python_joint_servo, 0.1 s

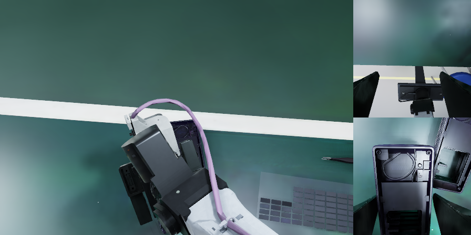R joints 41 97 57 -22 7 13, 283 1 52, 44 22 -87, 45 -89 0, 76. L joints 12 86 110 -88 4 10, 273 280 310, 43 1 -90, 1 -100 -1, 87. Camera 69 -33 809, 44 3 -90, 7 -100 0
right.servo_j([0.723, 1.699, 1.003, -0.383, 0.125, 0.223])
right.gripper.move(0.076)
left.servo_j([0.208, 1.509, 1.913, -1.537, 0.076, 0.179])
left.gripper.move(0.087)

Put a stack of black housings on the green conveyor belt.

right.gripper.move(0.071)
